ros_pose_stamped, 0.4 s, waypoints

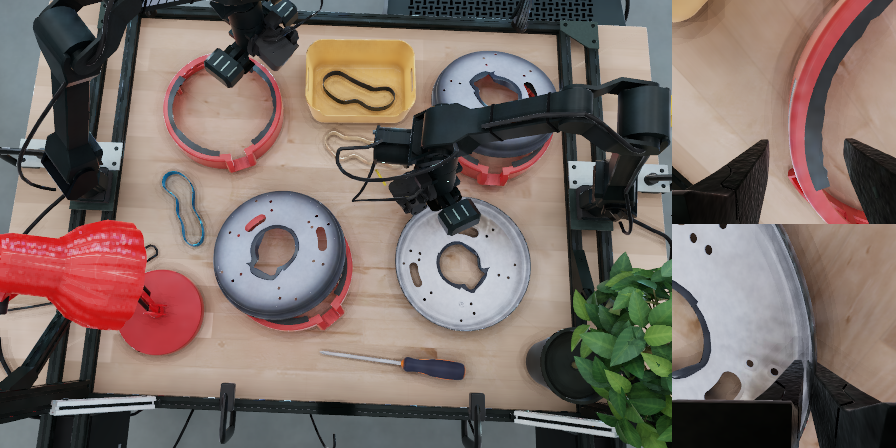R -12 -168 36, -26 -13 -96, 85 44 -29, 3. L 246 173 71, 0 0 -100, -79 61 0, 40. Camera -273 17 1012, 22 0 -98, 3 -100 1
right_pose: {position: {x: -0.0124, y: -0.1684, z: 0.0358}, orientation: {x: -0.515, y: -0.845, z: 0.123, w: 0.079}}
right_gripper: {position: 0.0026}
left_pose: {position: {x: 0.2462, y: 0.1727, z: 0.0708}, orientation: {x: 0.443, y: -0.896, z: 0.001, w: 0.003}}
left_gripper: {position: 0.0398}

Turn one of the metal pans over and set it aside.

right_pose: {position: {x: -0.0123, y: -0.1676, z: 0.0283}, orientation: {x: -0.513, y: -0.846, z: 0.125, w: 0.078}}
right_gripper: {position: 0.0000}
left_pose: {position: {x: 0.2464, y: 0.1724, z: 0.0710}, orientation: {x: 0.443, y: -0.896, z: 0.001, w: 0.003}}
